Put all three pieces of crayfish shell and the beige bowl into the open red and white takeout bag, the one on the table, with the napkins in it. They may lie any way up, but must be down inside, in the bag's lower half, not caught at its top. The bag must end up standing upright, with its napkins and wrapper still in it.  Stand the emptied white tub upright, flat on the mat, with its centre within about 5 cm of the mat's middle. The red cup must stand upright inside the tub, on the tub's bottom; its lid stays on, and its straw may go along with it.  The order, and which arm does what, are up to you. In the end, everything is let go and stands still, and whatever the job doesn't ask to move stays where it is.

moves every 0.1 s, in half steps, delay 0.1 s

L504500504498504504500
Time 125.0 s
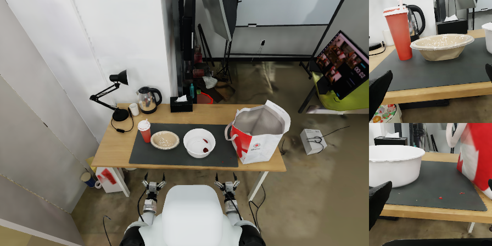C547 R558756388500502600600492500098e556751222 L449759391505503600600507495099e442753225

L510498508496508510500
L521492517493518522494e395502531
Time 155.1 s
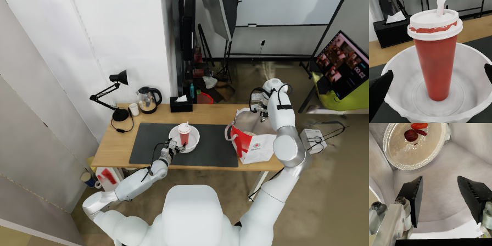C547 R617703446517596522515475596038e596637340 L487745443537526589592502461097e384730324

hold
hold
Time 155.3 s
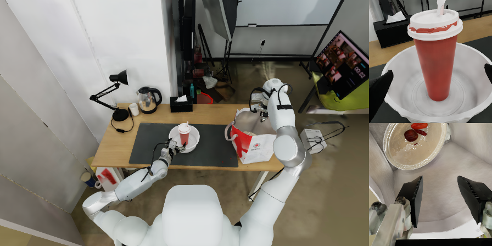C547 R617703446517596522515475596038e596637340 L487745443537526589592502461097e384730324

hold
hold
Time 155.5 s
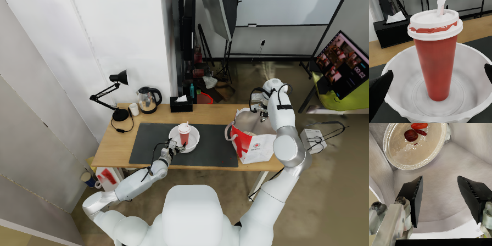C547 R617703446517596522515475596038e596637340 L487745443537526589592502461097e384730324

hold
hold
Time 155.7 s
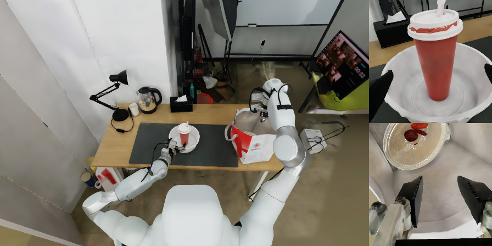C547 R617703446517596522515475596038e596637340 L487745443537526589592502461097e384730324

hold
hold
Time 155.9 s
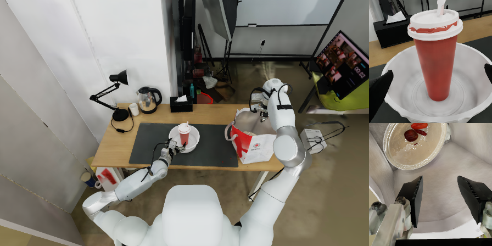C547 R617703446517596522515475596038e596637340 L487745443537526589592502461097e384730324

done
